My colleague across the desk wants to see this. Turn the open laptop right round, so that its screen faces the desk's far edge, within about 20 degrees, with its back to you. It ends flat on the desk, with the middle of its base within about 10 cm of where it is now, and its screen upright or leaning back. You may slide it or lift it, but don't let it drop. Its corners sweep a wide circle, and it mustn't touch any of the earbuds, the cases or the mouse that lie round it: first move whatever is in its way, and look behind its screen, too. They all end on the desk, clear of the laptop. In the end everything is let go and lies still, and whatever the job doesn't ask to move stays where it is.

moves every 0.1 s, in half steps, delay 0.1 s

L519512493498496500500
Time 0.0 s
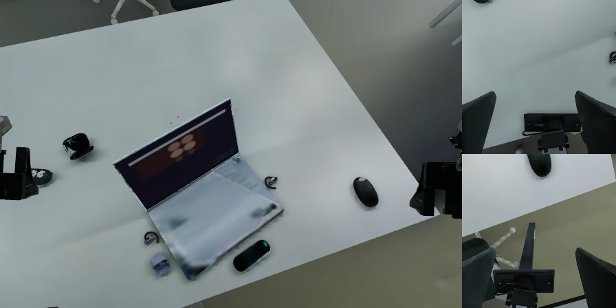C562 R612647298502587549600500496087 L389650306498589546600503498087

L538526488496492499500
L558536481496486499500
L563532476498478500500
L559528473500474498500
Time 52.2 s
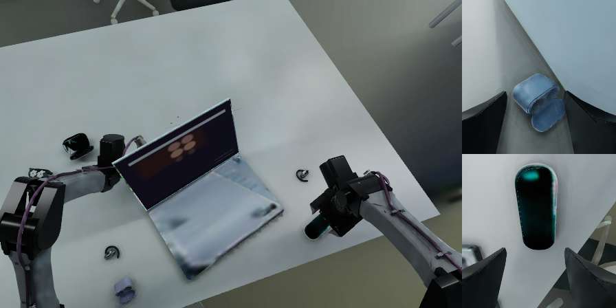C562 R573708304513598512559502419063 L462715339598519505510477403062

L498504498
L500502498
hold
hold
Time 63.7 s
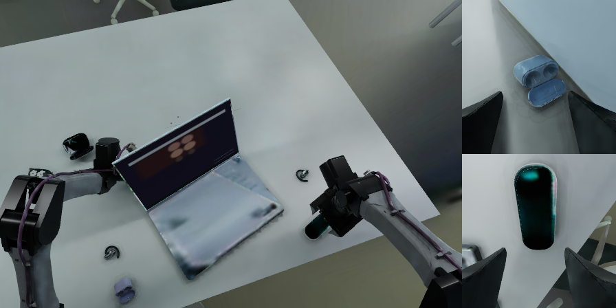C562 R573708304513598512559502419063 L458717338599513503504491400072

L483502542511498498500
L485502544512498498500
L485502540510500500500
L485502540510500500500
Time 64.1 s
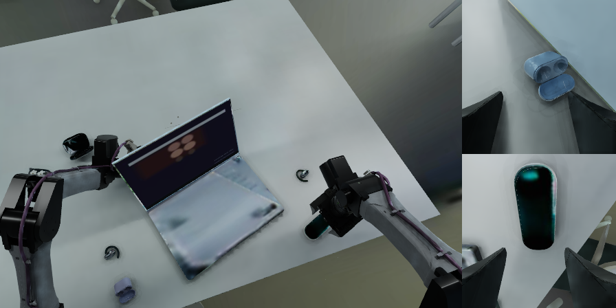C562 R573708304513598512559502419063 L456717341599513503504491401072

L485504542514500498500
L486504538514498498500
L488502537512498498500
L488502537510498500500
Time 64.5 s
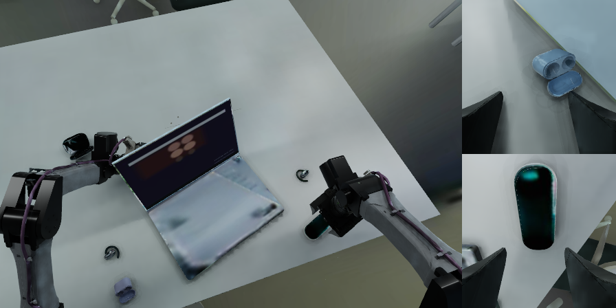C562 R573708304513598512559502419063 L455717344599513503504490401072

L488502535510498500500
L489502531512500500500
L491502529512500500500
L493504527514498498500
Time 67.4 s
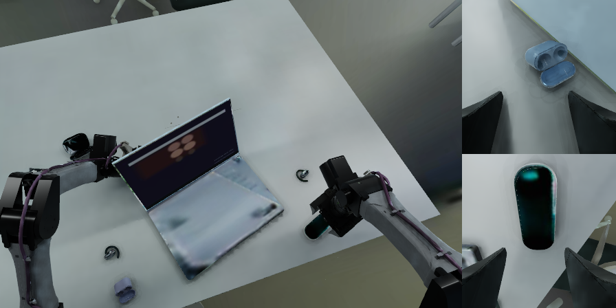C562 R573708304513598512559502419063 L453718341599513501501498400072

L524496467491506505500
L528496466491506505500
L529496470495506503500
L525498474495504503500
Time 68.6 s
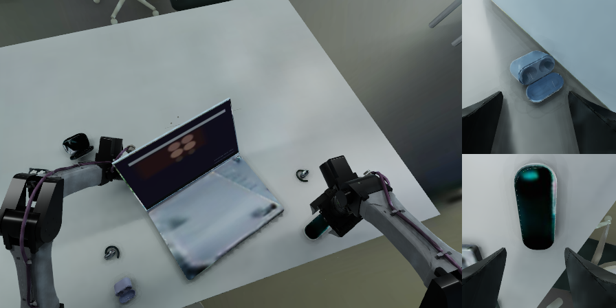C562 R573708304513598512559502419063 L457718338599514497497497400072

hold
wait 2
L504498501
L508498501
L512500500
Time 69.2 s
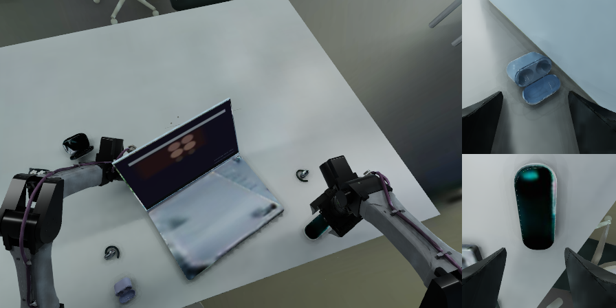C562 R573708304513598512559502419063 L458718337599515497497495400072

L514500502
L514500502
L513500504
L513500506
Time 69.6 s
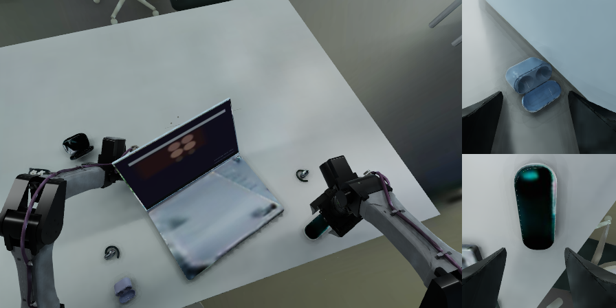C562 R573708304513598512559502419063 L460718337599515496497496400072

L513500508
L509500508
L503500507
L501502506
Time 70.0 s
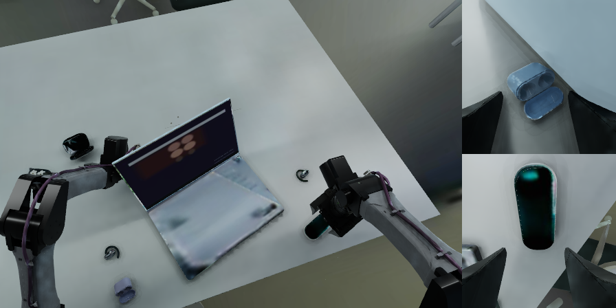C562 R573708304513598512559502419063 L462717337599516497498494400072

L501502506
L501502506
L501502506
L501502506
L501502504
L501502504
L501502504
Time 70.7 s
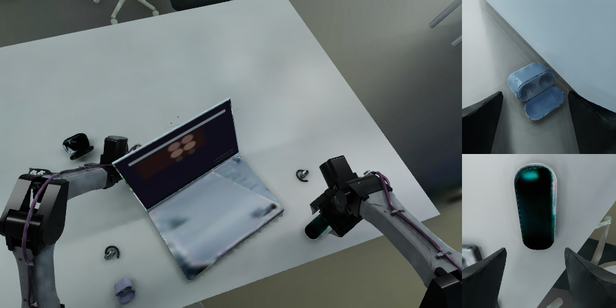C562 R573708304513598512559502419063 L462717337599516497498495400072

hold
hold
hold
hold
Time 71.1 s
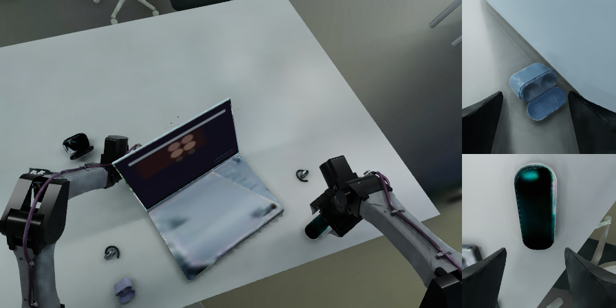C562 R573708304513598512559502419063 L462718338599515497498495400072

hold
L504502503
L505502505
L505502509
L502502511
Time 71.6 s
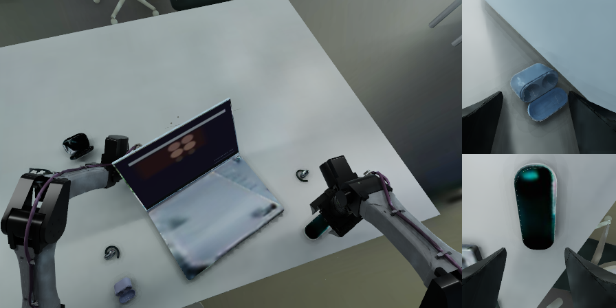C562 R573708304513598512559502419063 L462718338599514496497496400072

L498502512
L494502511
L492502513
L490502512
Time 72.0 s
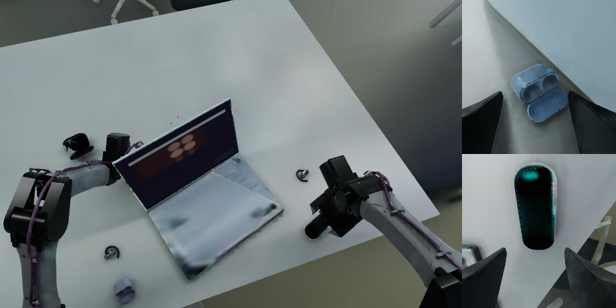C562 R573708304513598512559502419063 L463717340599514496496495400072

L489504514
L489504514
L485504518
L483504517
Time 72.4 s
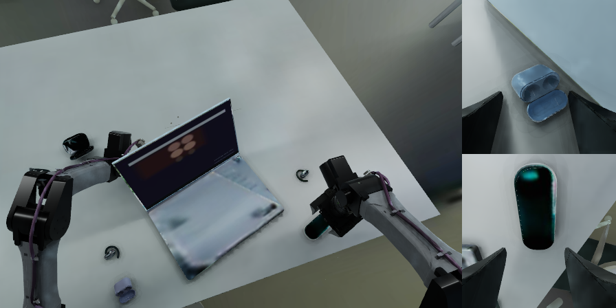C562 R573708304513598512559502419063 L463717341599514495495494400072

L481504519
L480504521
L481504517
L484504513
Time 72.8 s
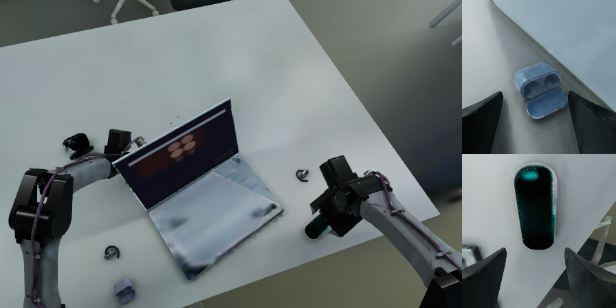C562 R573708304513598512559502419063 L462717343599514494495494400072

L486504510
L487504508
L487504508
L487504508
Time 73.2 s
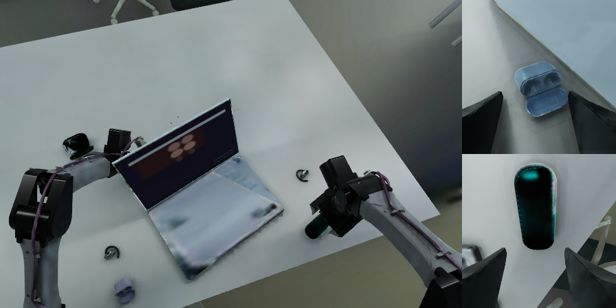C562 R573708304513598512559502419063 L462717343599514494495495400072

L489504506
L491502505
L495502503
hold
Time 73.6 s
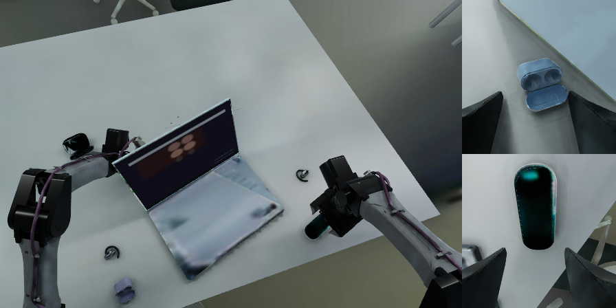C562 R573708304513598512559502419063 L461718344599514495496496400072

hold
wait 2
L501500496
L504498490498498500500
L508498487496496499500
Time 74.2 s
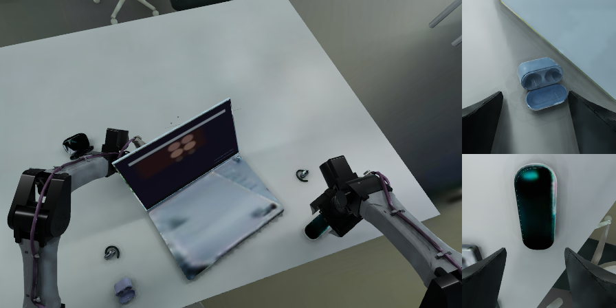C562 R573708304513598512559502419063 L461718345599514496496497400072

L512496476488494498500
L518494475484492501500
L522494477479490503500
L518494479479492503500
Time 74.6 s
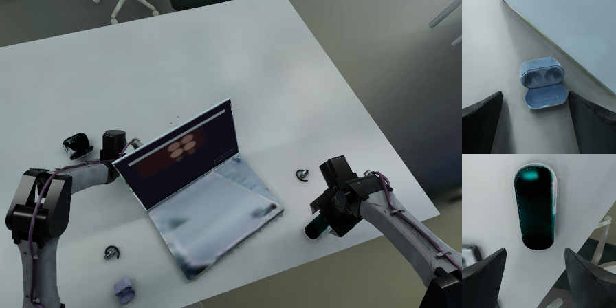C562 R573708304513598512559502419063 L461718345599512500500500400072

L524492480481494505500
L528492478483494503500
L528494478485496504500
L528494478483496503500
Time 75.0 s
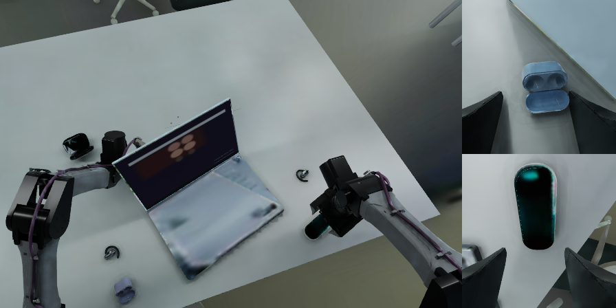C562 R573708304513598512559502419063 L462718346599513504504498400072

L528494478486496502500
L526496478488498502500
L520496475486500502500
L516496476488500500500
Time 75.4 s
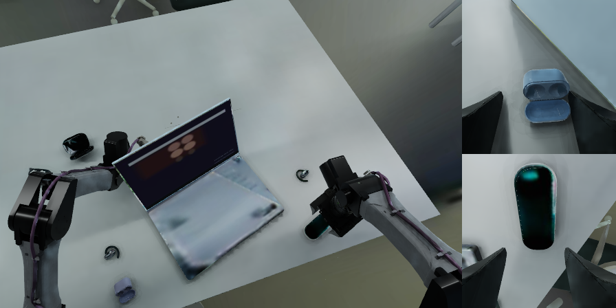C562 R573708304513598512559502419063 L464718347599514506507496400072

L516496476488502500500
L514496476490502500500
L514496476490502500500
L514496476492502501500
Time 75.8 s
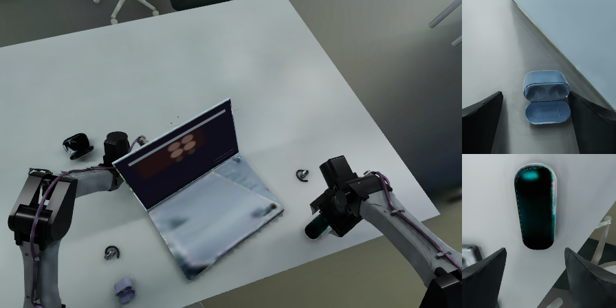C562 R573708304513598512559502419063 L465717346599514507508494400072

L509498481494504499500
L504498490
L501498496
L501498496
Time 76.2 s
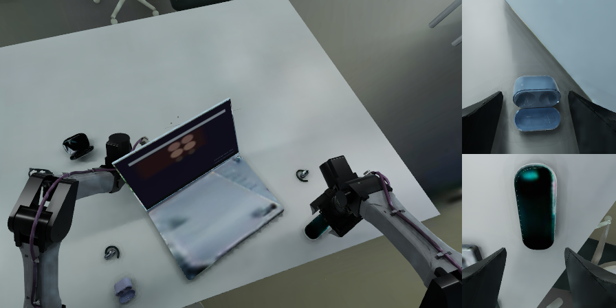C562 R573708304513598512559502419063 L466717344599514506507492401072

L501498496
L499500496
hold
hold
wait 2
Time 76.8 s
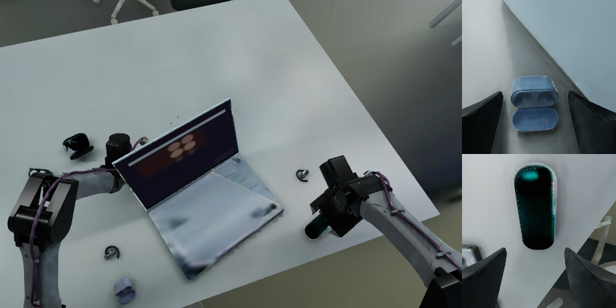C562 R573708304513598512559502419063 L466717344599514505507491401072

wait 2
L503498505
L509496508
L511494508
L511494508
L511494508
L511494510502498500494
L506494511502498500494
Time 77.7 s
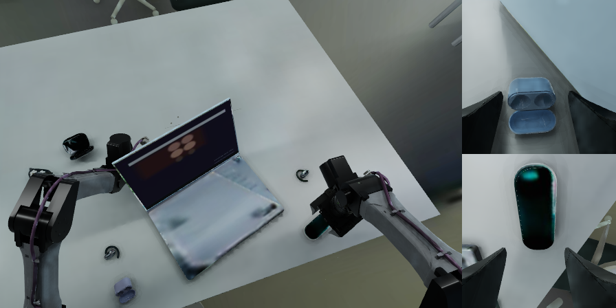C562 R573708304513598512559502419063 L467717343599514504506490401072

L504494513502498500487
L502494514504498501487
L500494512504498501487
L500496510504500499487
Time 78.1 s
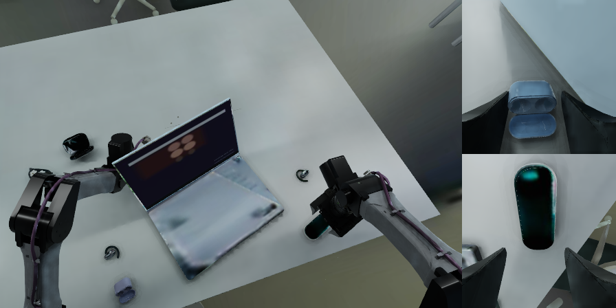C562 R573708304513598512559502419063 L468717344599514505507489401054

L499498506504500499487
L499500504502500500487
L500500502502500500494
L500500502502500500494
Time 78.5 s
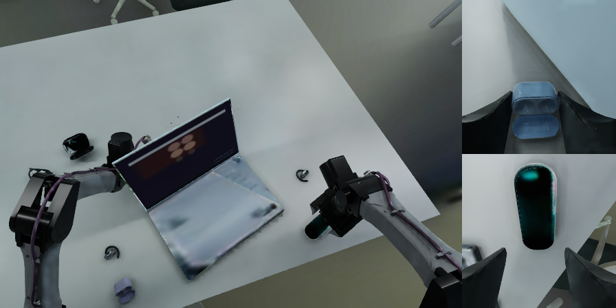C562 R573708304513598512559502419063 L468716344599514506507490401048

L498500500502500500494
L498500500502500500504
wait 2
L487488506
L476474510
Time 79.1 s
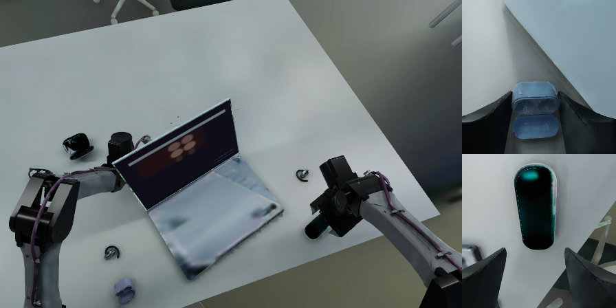C562 R573708304513598512559502419063 L468716345599514506507490401048

L465460514
L450450520507496497500
L428448520511486498500
L414446516511478498500
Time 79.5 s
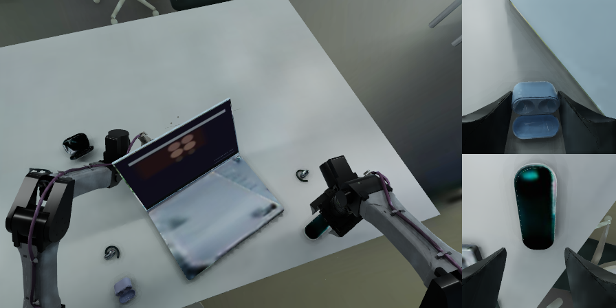C562 R573708304513598512559502419063 L463716346599516506508486401048

L422448505508480499500
L421458497504478499500
L418468491502476498500
L417474486498474498500
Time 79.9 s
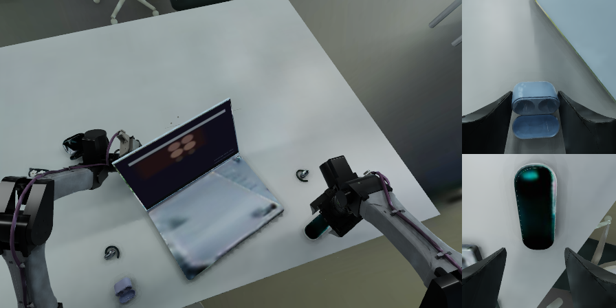C562 R573708304513598512559502419063 L452712348597515517518491402048

L413474488496474497500
L413474488496474497500
L415474488498474498500
L413476488500472498500
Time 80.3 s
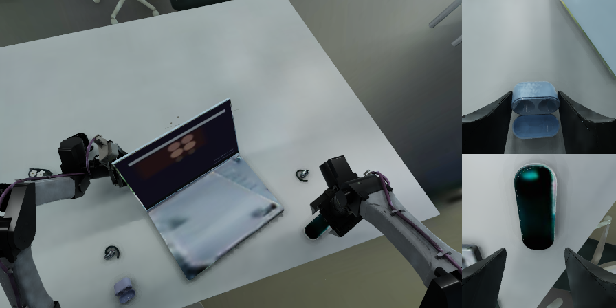C562 R573708304513598512559502419063 L436712347594515532533491406048

L415478486498472498500
L423480485498472498500
L435484487498474500500
L448488485496476499500
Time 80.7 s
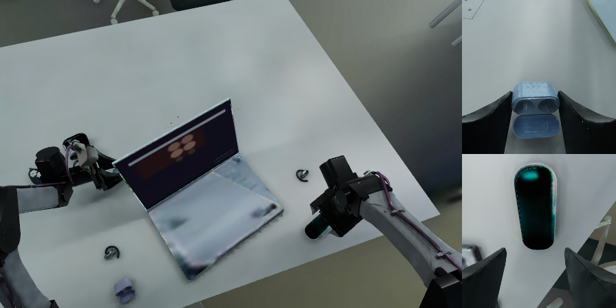C562 R573708304513598512559502419063 L422712346588514545547491412048

L459488489498480500500
L473494489498488498500
L485498491498492498500
L493504491
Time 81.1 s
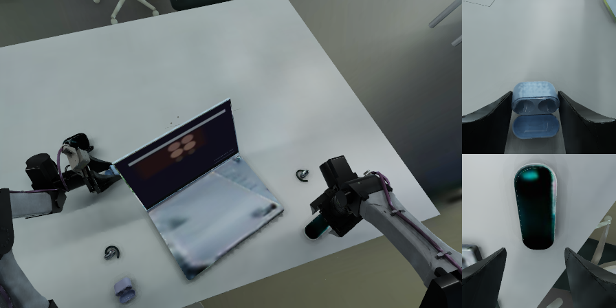C562 R573708304513598512559502419063 L417713346584515552554491416048

L496506489494496497500
L496514487492496497500
L496520487492496497500
L496528487492496497500
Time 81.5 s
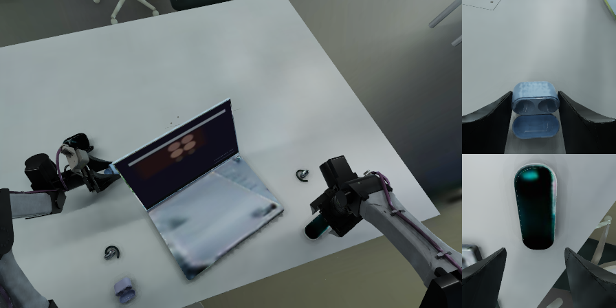C562 R573708304513598512559502419063 L417712346584514553554494416048

L496532485490496496500
L496526485490496496500
L496516485490498496500
L496512487492498497500
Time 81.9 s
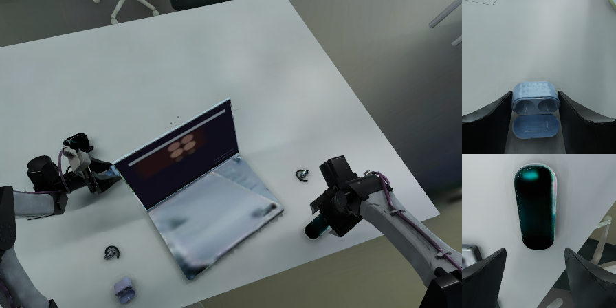C562 R573708304513598512559502419063 L417714346583513553554494416048

L496510487492498499500
L496510487492498499500
L496508489494498497500
L495504491
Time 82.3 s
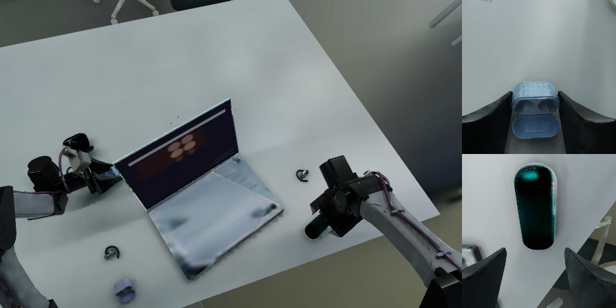C562 R573708304513598512559502419063 L417715346583514553555492417048

L497504493
L499504494
hold
hold
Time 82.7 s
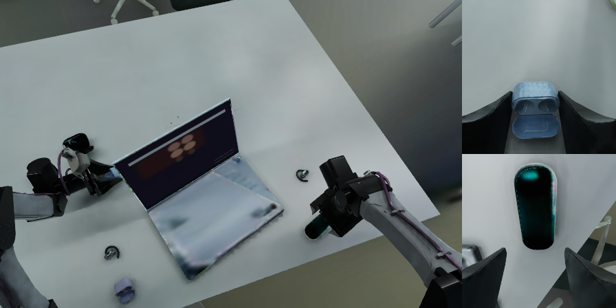C562 R573708304513598512559502419063 L416716345583514554555491417048

hold
hold
R488500512507496495500 L500500498500500500524
R478500523513492492500 L500500498500500500524
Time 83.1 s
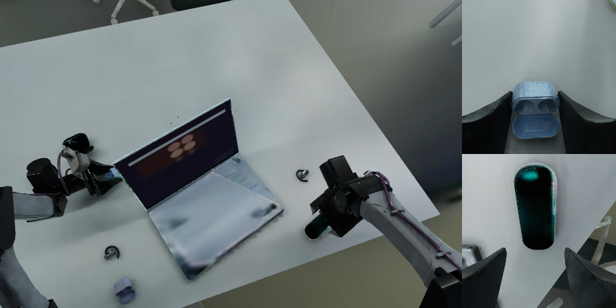C562 R573708304513598512559502419063 L416716345583514554555490417052

R462500536522484487500 L495476495500500500516
R451498551529482485500 L489454492
R450500555530480481494 L488422486
R452502555530480479494 L488394484510500502500
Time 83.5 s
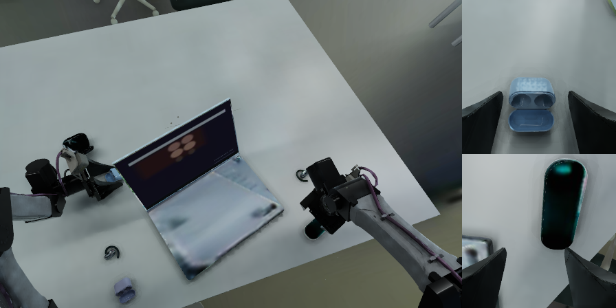C562 R566708308515596525567509426062 L415715343583516554556484419071

R465502549526484480493 L494398487514500502500
R468500543524486480487 L509412471512500498494
R468498545524486480488 L524428455505498493494
R462498548526486480494 L534428445502496490500
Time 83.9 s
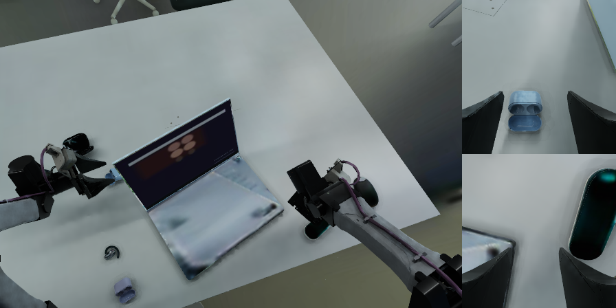C562 R559708315519590540574514434048 L414702339582513556557488419068

R476500537519490483500 L527442462499498492500
R476500537519490483494 L531442463498496489494
R471498542521488483494 L537442458498496489494
R460498546524486480490 L543436446498496488495
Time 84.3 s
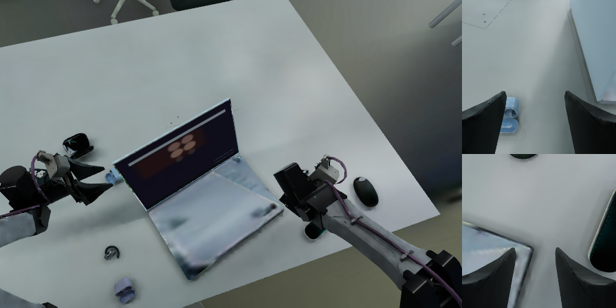C562 R554707319521584550579516440043 L417694333582509557558487419064

R472500532517490483493 L532446467499494492500
R472500536519490481487 L534450467498492489500
R465498543523488482488 L540448464498490488500
R458500544526486480492 L545442459498490486500
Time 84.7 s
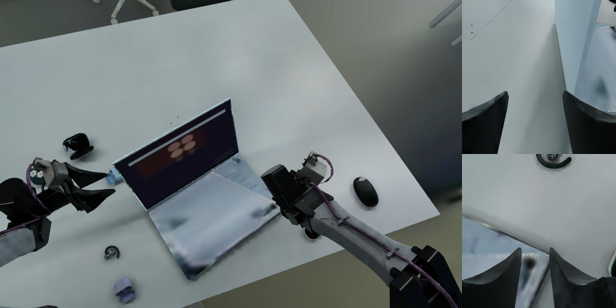C562 R548707325522576561584517448027 L423686324581504558558483420060

R450500546529484474488 L546442469499490484500
R442498553533482471489 L546448479499488482500
R461500540524488476494 L530466491496488485500
R462500536525488472493 L512480500496488489500
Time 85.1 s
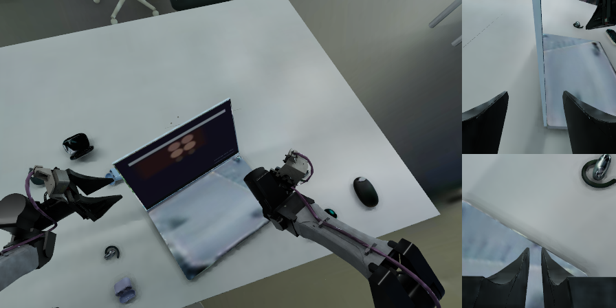C562 R538706332520563575590519460012 L431679318581498558557480420060

R452494547529486472495 L501486506499490494500
R462500534522488475495 L501486504502494498500
R460504532521486471500 L504488503
R453500541525486470500 L504488503
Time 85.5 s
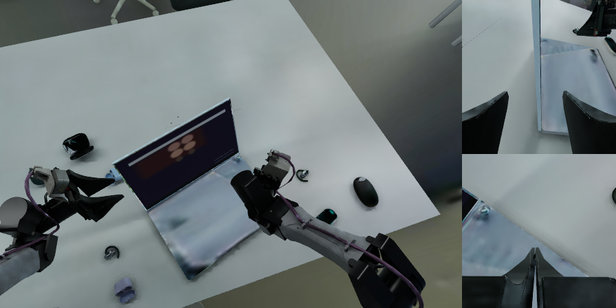C562 R529705338518549585594518470000 L432678318579497561559477422060

R463508530519490471500 L502490502
R464512524515490468500 L502494502
R463506528517492472500
R461504530516492474500
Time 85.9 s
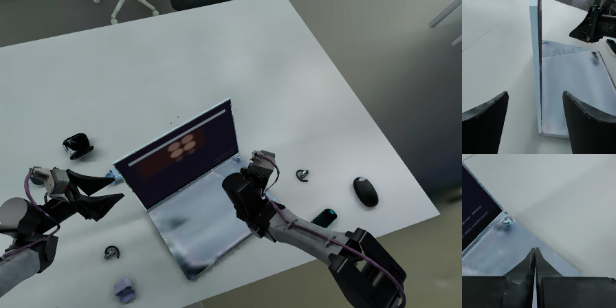C562 R523704343516537592596514477000 L432677318578496562560477423060

R468510521510494475500
R475514518506496479500
R479512519505498485500
R479510517506498489500
